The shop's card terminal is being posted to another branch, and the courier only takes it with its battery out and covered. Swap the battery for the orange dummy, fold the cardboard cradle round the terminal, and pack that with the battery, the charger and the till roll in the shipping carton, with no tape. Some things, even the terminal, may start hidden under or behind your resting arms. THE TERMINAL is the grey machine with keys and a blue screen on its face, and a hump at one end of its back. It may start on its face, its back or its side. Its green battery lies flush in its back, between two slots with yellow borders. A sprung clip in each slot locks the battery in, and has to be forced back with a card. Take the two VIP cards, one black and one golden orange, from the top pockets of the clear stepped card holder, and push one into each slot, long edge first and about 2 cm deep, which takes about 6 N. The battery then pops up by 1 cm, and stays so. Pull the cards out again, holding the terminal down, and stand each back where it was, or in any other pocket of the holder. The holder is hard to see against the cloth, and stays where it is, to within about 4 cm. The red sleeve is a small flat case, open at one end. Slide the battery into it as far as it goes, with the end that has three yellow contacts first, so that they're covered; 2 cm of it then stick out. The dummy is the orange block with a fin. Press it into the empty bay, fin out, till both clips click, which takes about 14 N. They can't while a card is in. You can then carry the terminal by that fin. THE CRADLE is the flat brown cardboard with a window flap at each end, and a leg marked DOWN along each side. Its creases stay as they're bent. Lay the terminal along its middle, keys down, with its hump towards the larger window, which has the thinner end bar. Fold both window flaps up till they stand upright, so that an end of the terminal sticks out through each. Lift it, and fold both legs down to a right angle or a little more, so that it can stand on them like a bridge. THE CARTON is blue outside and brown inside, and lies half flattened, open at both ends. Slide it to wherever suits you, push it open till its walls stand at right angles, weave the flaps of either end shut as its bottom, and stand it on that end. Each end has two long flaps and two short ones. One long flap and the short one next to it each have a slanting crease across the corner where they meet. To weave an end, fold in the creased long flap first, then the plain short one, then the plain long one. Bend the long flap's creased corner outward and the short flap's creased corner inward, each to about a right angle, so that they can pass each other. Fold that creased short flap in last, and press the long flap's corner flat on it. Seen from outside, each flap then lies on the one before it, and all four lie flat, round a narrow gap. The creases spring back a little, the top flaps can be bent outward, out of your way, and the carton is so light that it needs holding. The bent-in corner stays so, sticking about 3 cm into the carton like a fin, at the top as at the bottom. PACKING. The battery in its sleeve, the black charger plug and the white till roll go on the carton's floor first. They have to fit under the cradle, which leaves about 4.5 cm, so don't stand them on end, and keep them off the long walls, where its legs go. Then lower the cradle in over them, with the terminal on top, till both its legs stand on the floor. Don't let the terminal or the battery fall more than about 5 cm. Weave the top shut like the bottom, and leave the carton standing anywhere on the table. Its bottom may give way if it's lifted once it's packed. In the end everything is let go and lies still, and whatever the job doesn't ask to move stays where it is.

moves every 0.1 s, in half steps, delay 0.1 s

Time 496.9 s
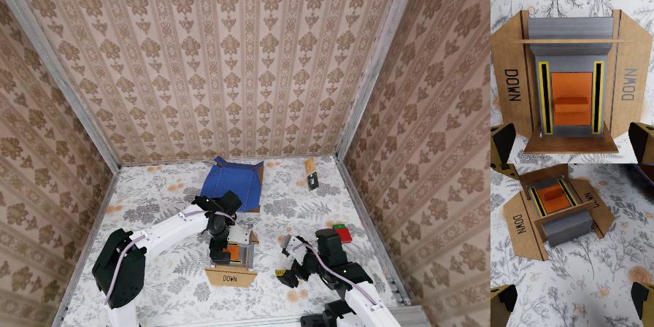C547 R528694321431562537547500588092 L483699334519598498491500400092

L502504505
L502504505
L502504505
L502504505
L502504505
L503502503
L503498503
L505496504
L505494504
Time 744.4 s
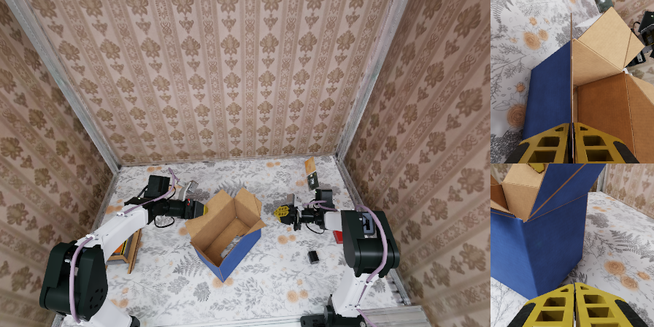C547 R525693362404520519520500598000 L463680358583551522555429456003

L506518502463504459498
L503520503464504458498
L504520501466504458498
L504522501466504458498
L504520501467504461498
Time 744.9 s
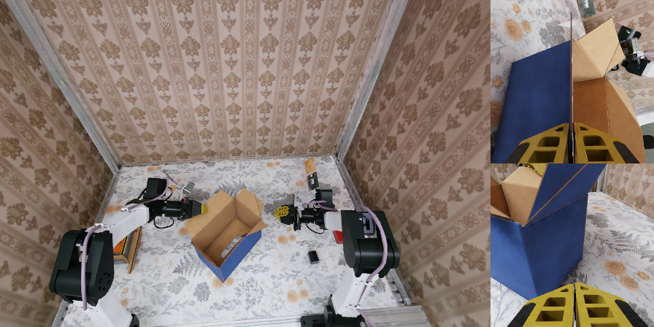C547 R525693362404520519520500598000 L463682359592536514539413470003

L501520503468504463498
L501516503475502470498
L499514502481502476498
L501512503486502485498
L501510504491504488498
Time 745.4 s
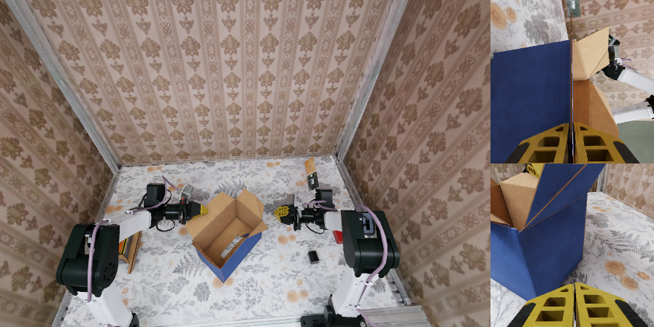C547 R525693362404520519520500598000 L463684359598519510521403485003

L499510502493504491498
L498510499494504494498
L499510497494504494498
L499510497496504494498
L499510497494504494498
L499508497496504494498
L499510497496504494498
L499510497496504494498
L499510497496504494498
L499508497496504494498
L499510497496504494498
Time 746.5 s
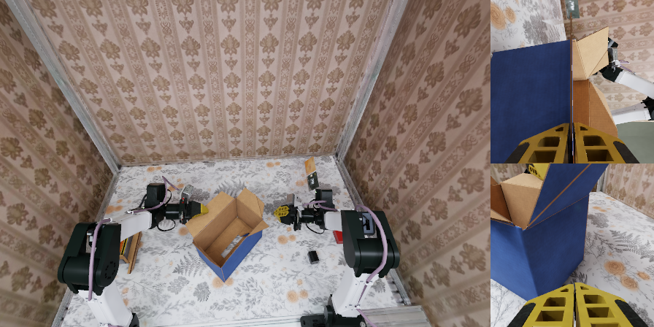C547 R525693362404520519520500598000 L463684360598518510519403487003

L499508497496504494498
L499508497496504494498
L499508497496504494498
L499508497495502496498
L499508497495502496498
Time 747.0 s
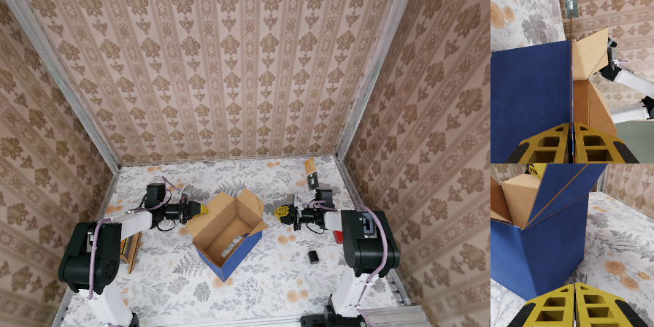C547 R525693362404520519520500598000 L463684360598517510518403487003

L499508497495502496498
L499508497495502496538
L499508497495502496538
L499508497497502497524
L499508497
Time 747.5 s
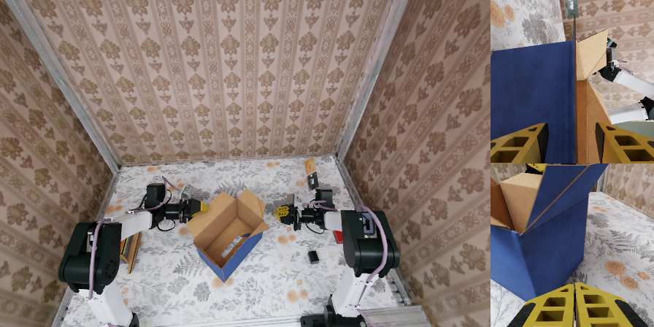C547 R525693362404520519520500598000 L463684360598517510518402488039

L499508497
L499508497
L499508497
L499506497
L501504498
L501504498
L501504498
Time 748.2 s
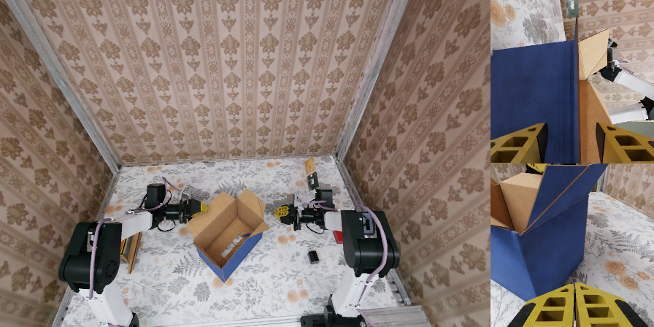C547 R525693362404520519520500598000 L463684360598517510518402489040

L501504498
L499504497
L499504497
hold
hold
hold
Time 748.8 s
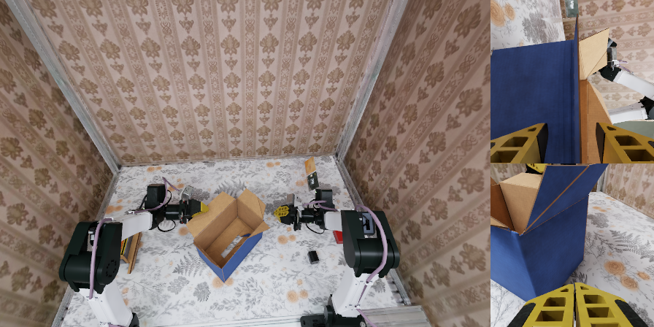C547 R525693362404520519520500598000 L463685359598517509518402489040

hold
hold
hold
hold
hold
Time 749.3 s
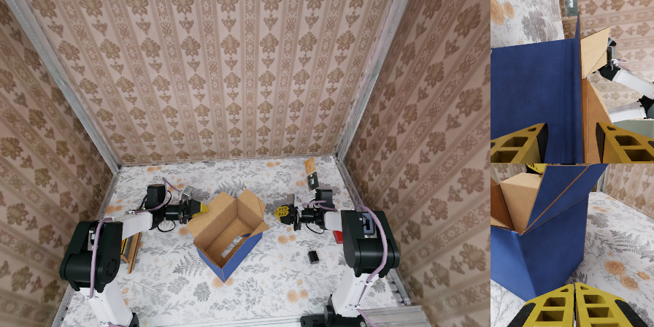C547 R525693362404520519520500598000 L463685359598516509517402489040

R511502500495504496540 L489498500
R522504497491510490540 L479498499
R539508497481518483540 L459494496
R553508495477526475540 L447490494
R559508495475528470532 L432484489506504506500
R560512494473530467513 L423484479512508515500
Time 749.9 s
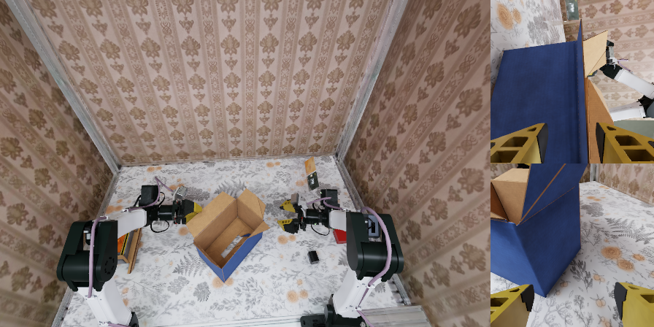C547 R531693362407527525528508596071 L456685360598516511517402487040

R544516495476522472500 L442488467508508513500
R546520491474524472500 L445492444512512521500
R554520492471526468500 L445492434519512530500
R565516491470532466500 L446490430525514537500
R571514491468534463500 L449488429530516540500
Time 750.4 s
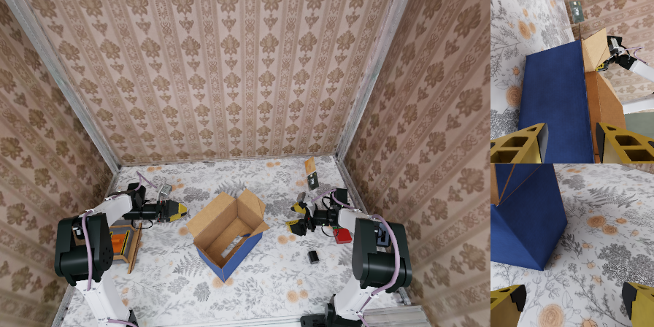C547 R541695361416544532543517589078 L442684359596524513527408473040

R570516489466534465500 L458476428533516544500
R570520487461534465500 L461466425538516543500
R571520485461536465500 L467468420538516543500
R572518483461536465500 L469478419533516544500
R574516482461536465500 L473486420530514542500
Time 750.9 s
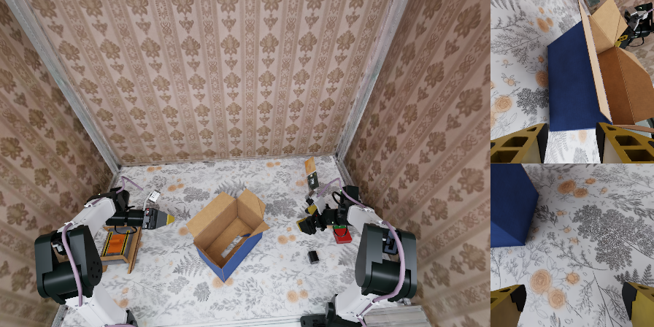C547 R553697360432564537562523575078 L433681350589542518545427449040

R576514483462536463500 L476488419530514542500
R579516481462538463500 L478488418530512542500
R578516479460538463500 L482488419533512544500
R578516477460538464500 L486488421533512544500
R580516478460538463500 L488490426535512544500
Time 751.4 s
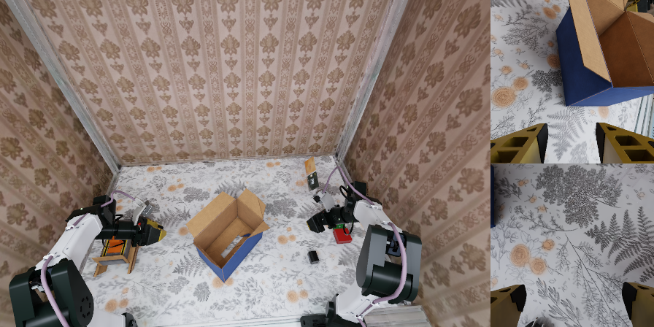C547 R565698359452581534579523557078 L429679337579557525556452432040

R581522476460538464500 L491490429537512545500
R580528473457538466500 L496492428537510545500
R582532472455540465500 L503494431534510542500
R583530470455540465500 L509494438531508539500
R583526470456540463500 L513498452523506531500
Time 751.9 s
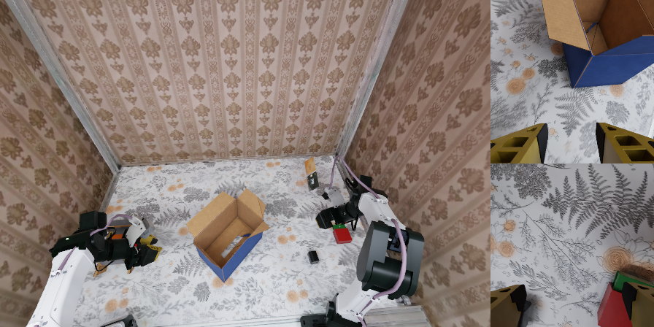C547 R578699358473593525592517536078 L429676324566566536560484421040

R581524469458538464500 L513502464515504524500
R563520472466530471500 L505504479507500517500
R556520469467526473500 L498504487500498511500
R551520471471524475500 L494504492499496508500
R549520475473522475500 L494502492499496508500
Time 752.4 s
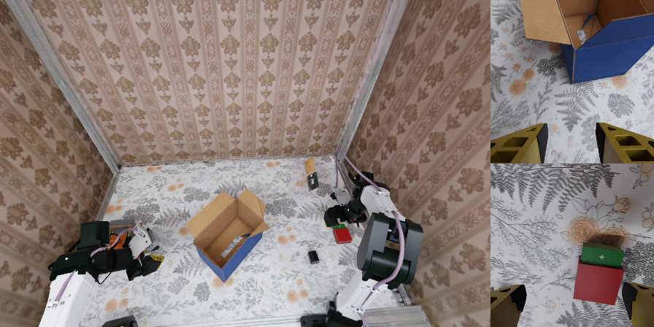C547 R588701357489599512598509518078 L432676319561569540557497418040

R547518476474520478500 L496502492498496506500
R538514477480516480500 L496500492498496506500
R531518479483512483500 L496500492498498506500
R522522480486508486500 L496500492500498506500
R519528481487508489500 L496500492500498506500
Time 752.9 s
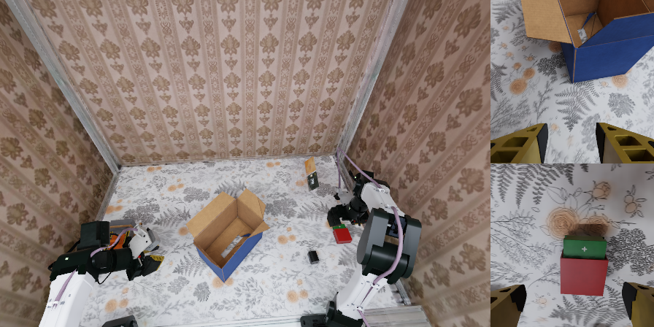C547 R592703356495600506599504511078 L431676319560569540557497418040

R519532481487506489500 L496500492500498506500
R519530481487506489500 L496500492500498506500
R519528483489506488500 L496500492500498506500
R517524483489506488500 L498498493
R517524483489506488500 L501498492
